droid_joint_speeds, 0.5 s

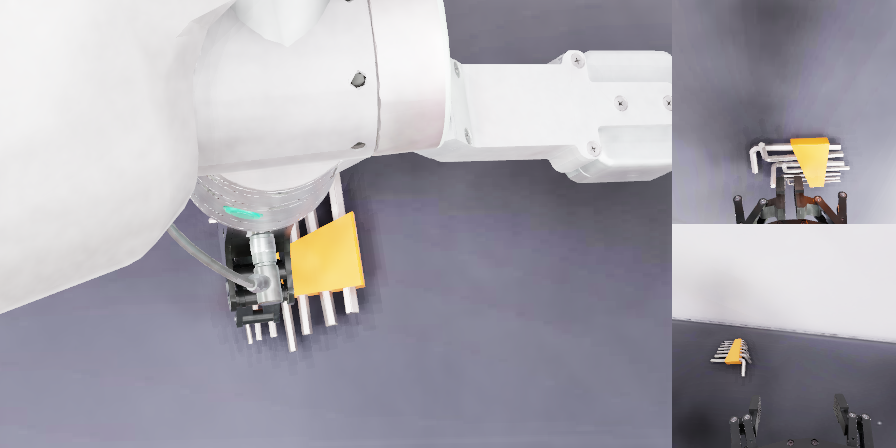R joints -6 21 -4 -126 33 60 -13, 459 -222 157, 80 14 -58, 17 -99 -1, 70. L joints -96 8 130 -76 -69 57 -32, 411 80 20, -2 15 -99, -99 -14 0, 8. Camera 303 -1 718, 15 6 -99, 0 -100 -6

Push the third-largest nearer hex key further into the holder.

[0.00, 0.00, 0.00, 0.00, 0.00, 0.00, 0.00, 0.00, 0.02, -0.03, 0.01, 0.04, -0.01, 0.01, 0.00, 0.89]
